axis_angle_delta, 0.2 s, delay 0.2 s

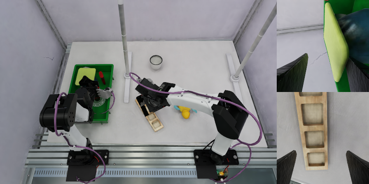R 225 -14 80, 36 17 -92, 46 -89 2, 75. L 391 341 94, 98 -3 -20, -20 -4 -98, 55. Camera -171 20 941, 50 4 -87, 1 -100 -4

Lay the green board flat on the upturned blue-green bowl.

right position: -1.1 -12.7 0.5; rotation: -0.18 -0.71 -0.68 24.5; gripper: 5.6
left position: -0.8 0.1 0.1; rotation: 0.35 0.65 0.67 0.7; gripper: 5.6
